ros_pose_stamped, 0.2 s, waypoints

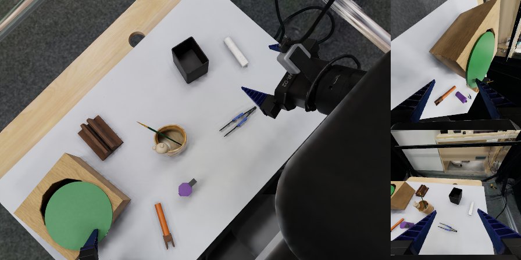R 251 -213 234, 82 14 -56, 16 -99 -1, 103. L 249 290 93, 55 -39 -74, 59 -43 68, 103. Camera 176 60 995, 11 -12 -99, -74 -68 0
right_pose: {position: {x: 0.2513, y: -0.2134, z: 0.2344}, orientation: {x: -0.880, y: -0.069, z: -0.467, w: 0.042}}
right_gripper: {position: 0.1034}
left_pose: {position: {x: 0.2485, y: 0.2900, z: 0.0928}, orientation: {x: 0.830, y: 0.424, z: 0.169, w: 0.321}}
left_gripper: {position: 0.1034}

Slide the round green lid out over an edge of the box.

left_pose: {position: {x: 0.2409, y: 0.2909, z: 0.0904}, orientation: {x: 0.830, y: 0.426, z: 0.165, w: 0.319}}
left_gripper: {position: 0.0991}
